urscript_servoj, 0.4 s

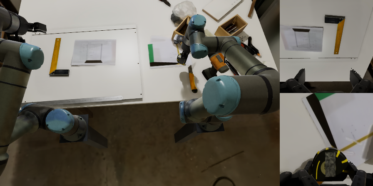R joints 87 -99 132 -123 -90 115, 368 -286 118, 0 1 -100, 88 -47 -1, 71. L joints 72 -127 113 -104 -82 -14, 372 460 428, 48 -1 -88, 2 100 0, 88. Camera -225 23 1115, 36 -2 -93, -7 -100 0
servoj([1.5154, -1.7221, 2.2958, -2.1426, -1.5700, 2.0152]) # right
rq_move(49) # right
servoj([1.2606, -2.2190, 1.9666, -1.8137, -1.4367, -0.2492]) # left
rq_move(0) # left

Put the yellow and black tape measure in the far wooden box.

servoj([1.3813, -1.5072, 1.9935, -2.0562, -1.5683, 2.2158]) # right
rq_move(165) # right
